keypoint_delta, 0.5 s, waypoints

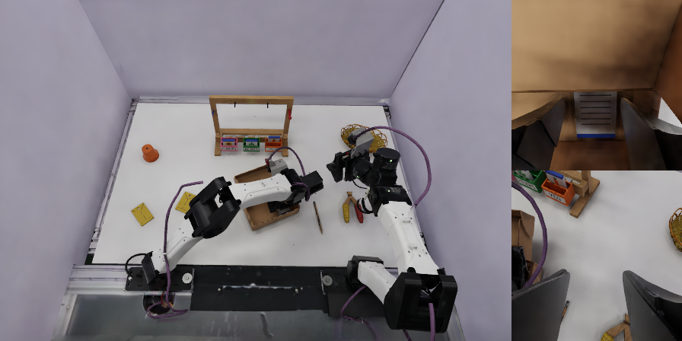R 268 773 476, -40 42 82, 90 0 43, 56. L 91 953 415, -18 87 46, 93 0 37, 63. Camera 974, 1 87 50, 100 -1 0

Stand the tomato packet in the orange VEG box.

R500500500496500498504500502 L500491500472499488530500511
